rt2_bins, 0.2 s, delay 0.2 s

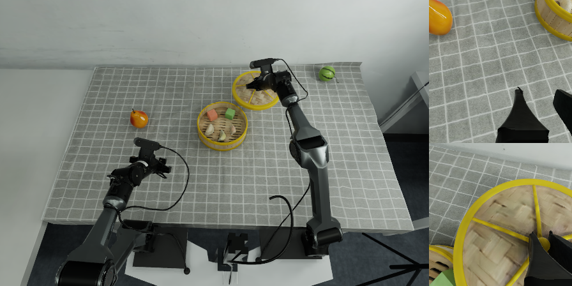R 610 -125 137, 61 19 -77, 30 -95 0, 15. L 245 258 133, 59 -16 -79, -26 -97 0, 38. Camera -114 32 942, 47 2 -88, 3 -100 -1

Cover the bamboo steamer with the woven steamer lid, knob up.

0 112 143 128 129 129 137 255 128 128 128 128 128 128 156
